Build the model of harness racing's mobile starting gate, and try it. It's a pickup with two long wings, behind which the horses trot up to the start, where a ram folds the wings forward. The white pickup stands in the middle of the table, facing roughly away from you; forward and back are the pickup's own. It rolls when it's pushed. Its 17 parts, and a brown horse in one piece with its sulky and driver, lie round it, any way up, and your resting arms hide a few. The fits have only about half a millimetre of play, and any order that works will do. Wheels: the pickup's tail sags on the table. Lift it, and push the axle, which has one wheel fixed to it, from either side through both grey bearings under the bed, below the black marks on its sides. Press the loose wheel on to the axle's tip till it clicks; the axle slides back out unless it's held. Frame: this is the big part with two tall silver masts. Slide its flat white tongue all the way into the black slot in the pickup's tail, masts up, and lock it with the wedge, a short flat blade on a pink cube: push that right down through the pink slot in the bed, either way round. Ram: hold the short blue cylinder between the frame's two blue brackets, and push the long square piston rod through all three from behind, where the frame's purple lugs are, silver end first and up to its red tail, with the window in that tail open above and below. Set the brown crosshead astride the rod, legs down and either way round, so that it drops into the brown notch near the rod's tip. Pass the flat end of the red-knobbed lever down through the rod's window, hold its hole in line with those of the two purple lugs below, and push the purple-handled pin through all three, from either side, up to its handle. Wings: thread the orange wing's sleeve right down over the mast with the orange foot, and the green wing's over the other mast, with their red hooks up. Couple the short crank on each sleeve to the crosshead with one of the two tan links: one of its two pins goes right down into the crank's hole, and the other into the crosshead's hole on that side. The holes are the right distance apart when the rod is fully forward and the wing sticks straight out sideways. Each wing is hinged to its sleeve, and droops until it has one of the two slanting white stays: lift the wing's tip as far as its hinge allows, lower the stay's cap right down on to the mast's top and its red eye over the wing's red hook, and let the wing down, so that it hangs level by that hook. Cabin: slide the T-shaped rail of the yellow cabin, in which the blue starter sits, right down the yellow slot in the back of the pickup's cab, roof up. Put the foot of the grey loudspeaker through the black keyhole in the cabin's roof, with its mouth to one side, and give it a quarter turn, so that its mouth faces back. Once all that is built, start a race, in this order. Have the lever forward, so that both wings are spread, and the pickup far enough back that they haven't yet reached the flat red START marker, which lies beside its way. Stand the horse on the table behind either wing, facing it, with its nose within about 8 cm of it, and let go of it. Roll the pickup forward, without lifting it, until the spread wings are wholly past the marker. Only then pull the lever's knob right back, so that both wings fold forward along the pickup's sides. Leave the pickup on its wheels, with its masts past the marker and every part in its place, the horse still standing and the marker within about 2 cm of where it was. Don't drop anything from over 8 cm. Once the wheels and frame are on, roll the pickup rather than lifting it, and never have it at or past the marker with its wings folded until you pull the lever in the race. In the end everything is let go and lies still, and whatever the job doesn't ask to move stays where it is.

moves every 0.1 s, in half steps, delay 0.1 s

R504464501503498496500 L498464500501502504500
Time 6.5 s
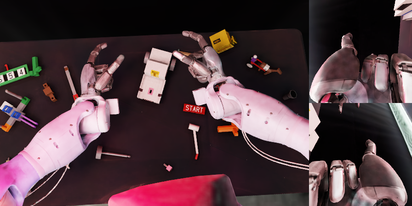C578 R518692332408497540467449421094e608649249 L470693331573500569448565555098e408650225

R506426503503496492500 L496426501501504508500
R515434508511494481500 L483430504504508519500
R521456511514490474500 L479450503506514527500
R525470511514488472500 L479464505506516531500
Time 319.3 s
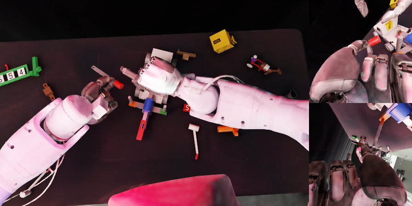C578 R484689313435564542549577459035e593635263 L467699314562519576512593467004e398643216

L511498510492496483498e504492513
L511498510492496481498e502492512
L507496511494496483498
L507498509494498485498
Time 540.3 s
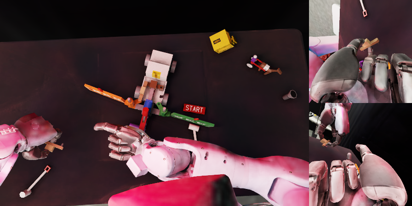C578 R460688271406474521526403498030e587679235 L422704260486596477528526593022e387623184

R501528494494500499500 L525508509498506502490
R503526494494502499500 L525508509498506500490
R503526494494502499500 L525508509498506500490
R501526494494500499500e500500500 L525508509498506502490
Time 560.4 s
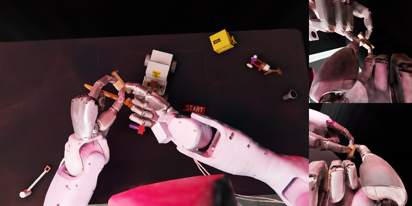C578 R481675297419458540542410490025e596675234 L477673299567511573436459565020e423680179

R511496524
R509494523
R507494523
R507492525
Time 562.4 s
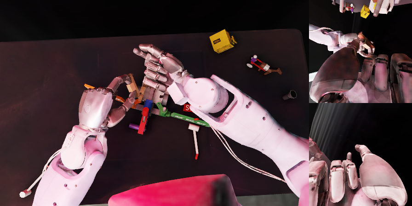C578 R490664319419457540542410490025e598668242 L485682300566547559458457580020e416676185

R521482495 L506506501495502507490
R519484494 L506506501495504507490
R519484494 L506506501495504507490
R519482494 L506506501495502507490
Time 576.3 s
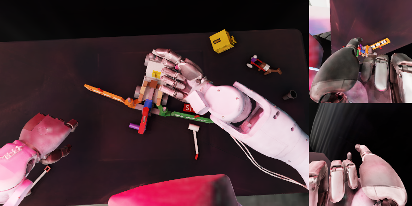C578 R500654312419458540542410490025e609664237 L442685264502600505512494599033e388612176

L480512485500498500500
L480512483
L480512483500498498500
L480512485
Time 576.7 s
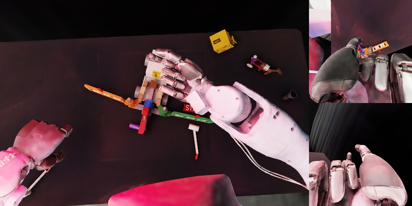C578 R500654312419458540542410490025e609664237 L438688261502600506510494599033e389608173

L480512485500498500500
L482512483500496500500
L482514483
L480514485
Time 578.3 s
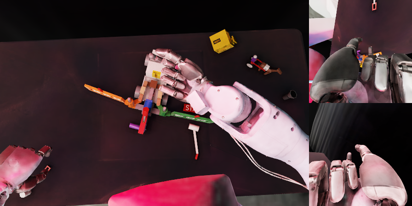C578 R500654312419458540542410490025e609664237 L422698247505600507502493600034e393599165

L482512483500496498500
L482512483
L480512483502496498500
L482512481
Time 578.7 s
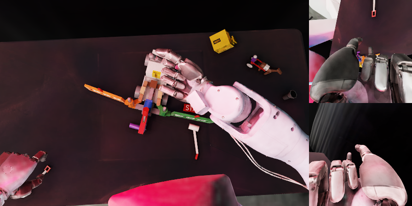C578 R500654312419458540542410490025e609664237 L418701244507599508500492600034e394598164

L482512481
L482512483500498498500
L480514483502496498500
L482514481
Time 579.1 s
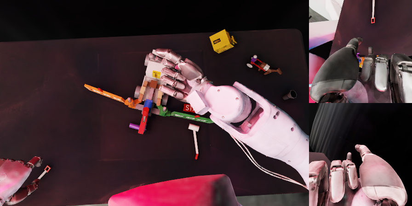C578 R500654312419458540542410490025e609664237 L414703240508599510498490600034e394597164

L482512483502496498500
L482510483
L482512483500496498500
L482512483
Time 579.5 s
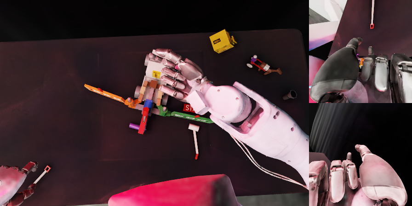C578 R500654312419458540542410490025e609664237 L410706237508599511495489599034e394596164

L484512484502498498500
L482512481502496498500
L482514481
L484512484502498498500
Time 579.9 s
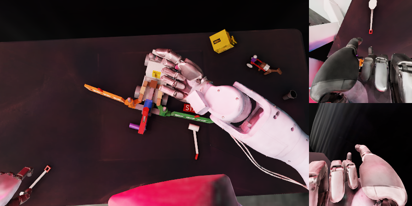C578 R500654312419458540542410490025e609664237 L406709233509599513492488599034e394597164

L484512484504496499500
L484512482
L482512483502496498500
L482514483
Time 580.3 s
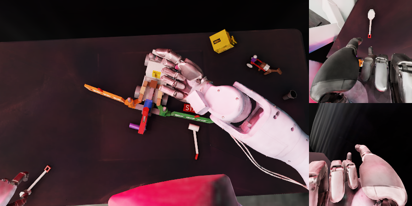C578 R500654312419458540542410490025e609664237 L403711230509598515489486598034e394597165

L484512484502498498500
L491506491
L493506491500498498500
L489510488502498498500
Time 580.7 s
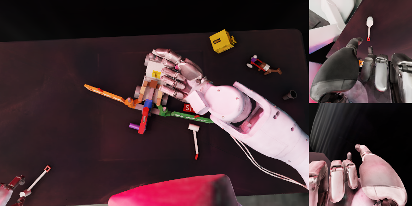C578 R500654312419458540542410490025e609664237 L400713227510598516488485598034e393598165

L489510488
L491508491500498498500
L493508491
L493508491502498498500
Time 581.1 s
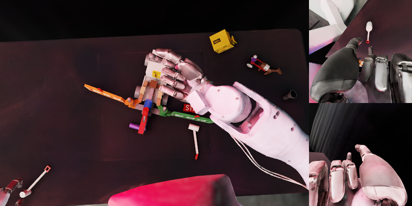C578 R500654312419458540542410490025e609664237 L398715225511598517486484598034e393599166

L493506493e499510490
L495506495e502510488
L494506497
L497508496502498500500
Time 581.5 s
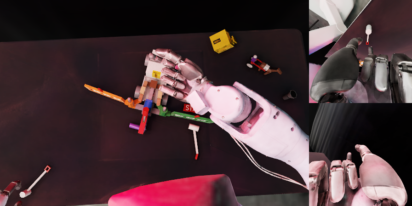C578 R500654312419458540542410490025e609664237 L396717223511598518485483597034e393601165

L497506496
L496506497
L496506497
L498504498
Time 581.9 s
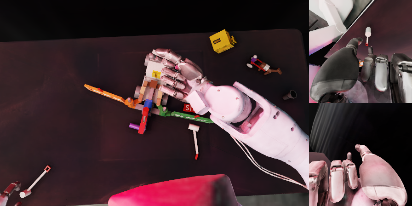C578 R500654312419458540542410490025e609664237 L395718223511598519484483597034e392602165

L498504498
L498504498e501510490
L498506498e502510488
L496506499500498498500
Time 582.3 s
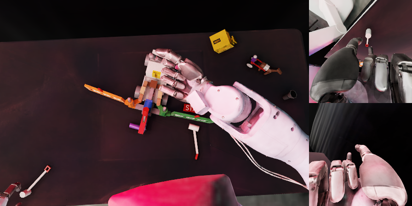C578 R500654312419458540542410490026e609664237 L395719222511598519484483597034e392603165

L498506500
L498506500
L498506500
L498504498
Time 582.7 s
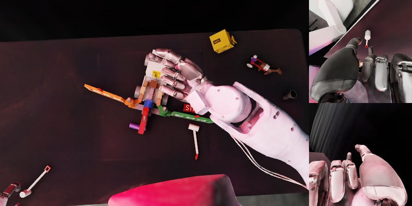C578 R500654312419458540542410490026e609664237 L394720222512597519483483597034e392605165

L500502500
hold
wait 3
L500508500
L500516502
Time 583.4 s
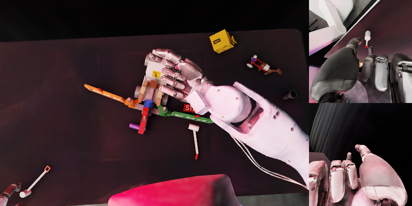C578 R500654312419458540542410490026e609664237 L394721222512597519483483597034e392605165

L501516504
L502514502
L502512502
L502512502
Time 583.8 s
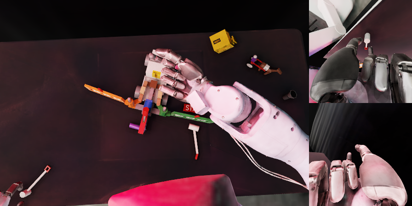C578 R500654312419458540542410490026e609664237 L394724222512597519483483597034e391608167

L502510502
L500508502e501512494
L500508500e501512492
L500506502
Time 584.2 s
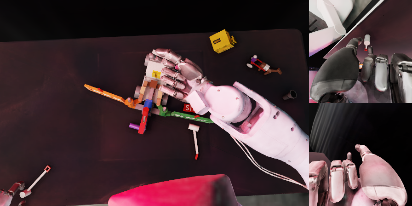C578 R500654312419458540542410490026e609664237 L394726222512597519483483597034e390610167

L502506502
L502506502
L500508502
L500508502
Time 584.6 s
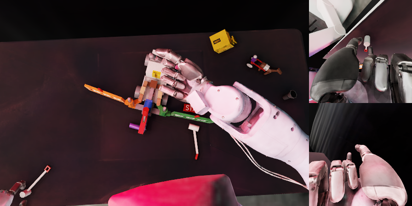C578 R500654312419458540542410490026e609664237 L395728223512597519483483597034e390611168

L500506502502500498500
L500506502
L502506500
L502506500500500500492e501508492
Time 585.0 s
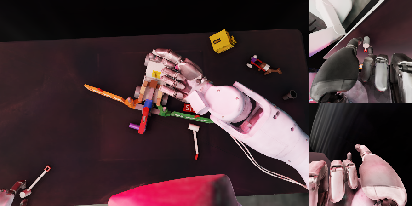C578 R500654312419458540542410490026e609664237 L395729223513597520483482597034e389612169

L500506500500500500492e501508492
L499504504
L502504500
L500502500500500500473
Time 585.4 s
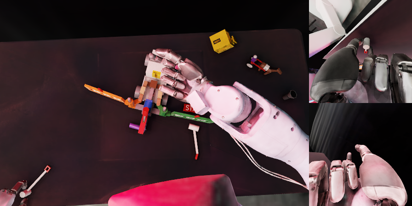C578 R500654312419458540542410490026e609664237 L395731223513597520483482597028e389614168

L500500500500500500473
L500500500500500500485
L500500500500500500485
L500500500500500500485
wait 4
R502502498502500498500 L504490503
R504504497504500497500 L507478505500502500490
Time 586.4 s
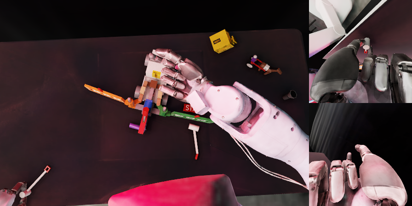C578 R500654312419458540542410490026e609663237 L395730223513597520483482597017e390613168

R506506497504500497500 L505472505
R506506497504500497500 L505472505500502500490
R506506497504500497500 L508474503500504500490
R506506497504500497500 L508474503
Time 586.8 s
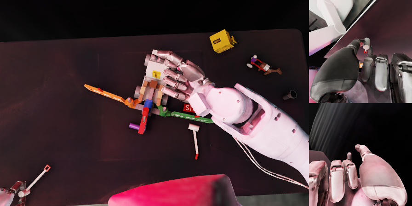C578 R501655311417459538540409487026e610663236 L397725224513597520484482597017e391610164

R504504497 L506480503
R503504496504498499500 L509484507498504498490
R504504497504498497500 L517484510498506498490
R506506497505500495500 L519482511500506498490
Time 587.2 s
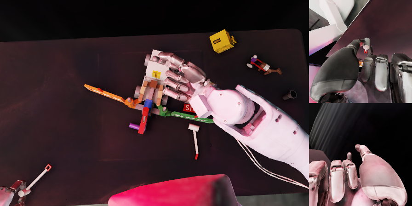C578 R502656310416459537538409485026e611662235 L399721226515597519487483598017e392608161

R504506497504500497500 L519482511
R504504497504500497500 L519484511500506498490
R506504497504500497500 L517484510500506498490
R504504499 L515486510500504498490
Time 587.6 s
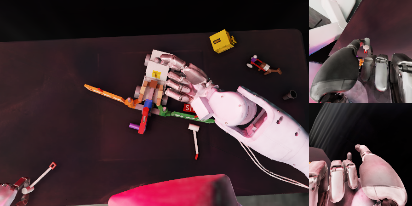C578 R503657309415460535535408482026e613661235 L403717228517597518490483598017e393607160

R504506499504498497500 L517486510498504500490
R506506497504498497500 L519484511498506500490
R506504497504500497500 L519484511500506498490
R504506497504500497500 L519484511500506498490
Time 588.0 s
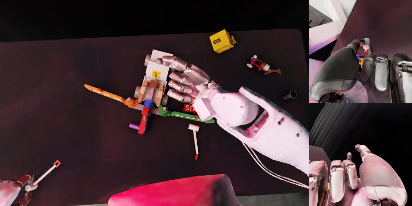C578 R504659309414461534534408480026e614660234 L407714230518597517494484599017e394606159

R504506497504500497500 L521484511500506498490
R504506497504500497500 L520484513500506498490
R504504497 L517486510500506500490
R504504497503498496500 L515486510500506500490
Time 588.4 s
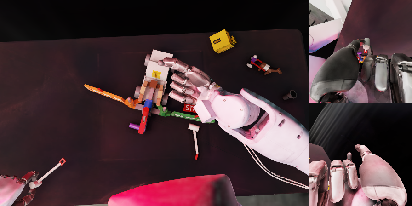C578 R505660308413462532531408477026e615660233 L411710232520597516498484599017e394605158

R506504497505498495500 L517486510498506500490
R506504497504500497500 L521484511498506498490
R504504497504500497500 L521484511500506498490e499490508
R504506497504500497500 L519484511500506500490e499490510
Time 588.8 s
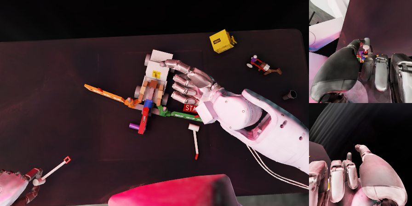C578 R507661308412464531529408475026e616659233 L415707235522597515502485599017e394605158

R504506497504500497500 L521484511500506500490
R504504497 L517486510500504498490
R504504497504498497500 L517488508500506498490
R504504497504498497500 L519486511500506500490
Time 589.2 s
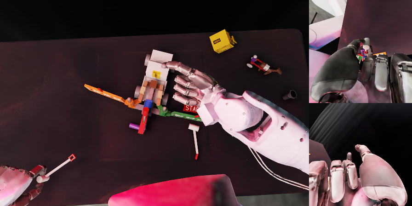C578 R508662307411465530527408472026e617658232 L419704237523596514506484599017e394603159

R506506497504500497500 L520484513500506500490
R506506497504500497500 L518484513500506500490
R504506497504500497500 L519484511498506500490
R504504497504498497500 L521484511498506500490
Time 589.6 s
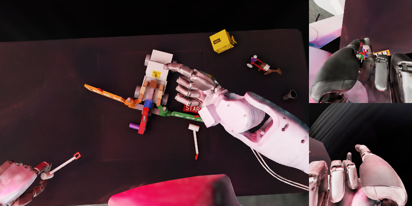C578 R509663306410467528524408469026e618657231 L423701239524596512511485598017e394603159

R504504497 L517486510500506498490
R504504499504500497500 L517486510500506498490
R504506497504500497500 L519486511500506500490e497494510
R506506497504500497500 L521484511500506500490e497494510
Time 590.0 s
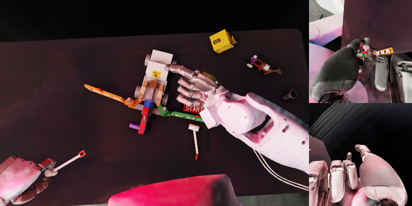C578 R510664306409468527523409467026e619656231 L427698241525596511515485598017e394604159

R506506497504500497500 L521486511500506500490
R504504497504500497500 L521484511500506500490
R504504497504498497500 L521484511500506500490
R504504497 L517486510500506500490
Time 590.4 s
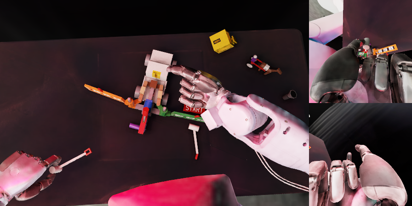C578 R511666305408469525520409464026e620656230 L431694243525596510519485597017e394603160

R504506497504500497500 L519486511500506500490
R504506497504500497500 L521486511500506500490
R506506497504500497500 L521484511500506500490
R506506497504500497500 L521484511500506500490
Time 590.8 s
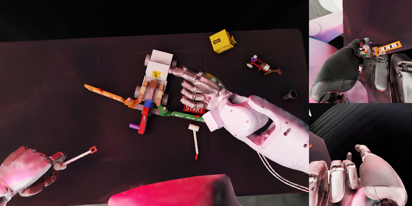C578 R512667304407471524518410461026e620655230 L435691246525596509523485596017e393604161

R504504497504498497500 L520484513500506500490
R504504497504498497500 L520484513500508500490
R504504497 L517486510500506500490
R504504497504500497500 L517486508500506500490
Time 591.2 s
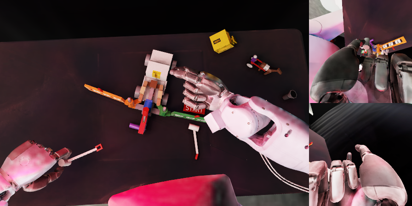C578 R513668304407472523517410459026e621654229 L439688248526596507528485595017e392606163

R504506497504500497500 L521484511500506500490
R506506497504500497500 L523484511500506500490
R506506497504500497500 L520484513500506500490
R504504497504498497500 L520484513500506500490
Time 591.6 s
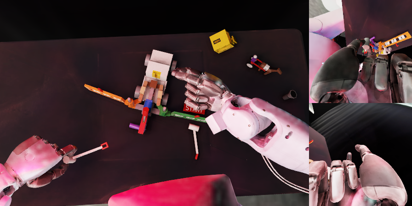C578 R514669303406474522514411456026e622654228 L443685250526596506532486594017e391607164

R504504497504498497500 L521484511500506500490
R504504497 L517486508500506500490
R504506497503500496500 L517486510500506500490
R504506497505500495500 L521486511500506500490
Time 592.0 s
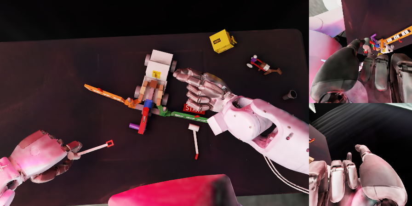C578 R515670302405475520513412454026e623653228 L447682253526597505536486592017e390609167

R506504497504500497500 L523484511500506502490
R506504497504500497500 L521484511502506502490
R504506497504498497500 L520484513502506500490
R504506497504498497500 L520484513500506500490
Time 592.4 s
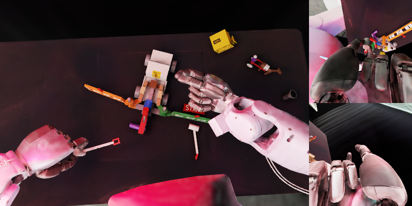C578 R516671302404478519510414451026e624652227 L451679255525597504540486590017e389612170

R504506499 L517486510500506500490
R504504497504500497500 L517486510500506502490
R506506497504500497500 L521484511500506502490
R506506497504500497500 L523484511502506500490
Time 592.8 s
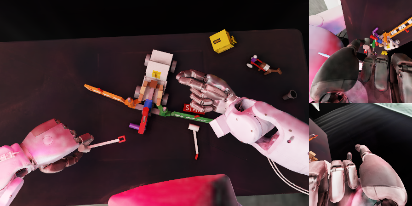C578 R517673301404479518509415448026e624651227 L455676257524597503544486589017e388614174

R506506497504500497500 L520484513502506500490
R504506497504500497500 L520484513500506502490
R505506495504498497500 L521484511500506502490
R504504497 L513490508
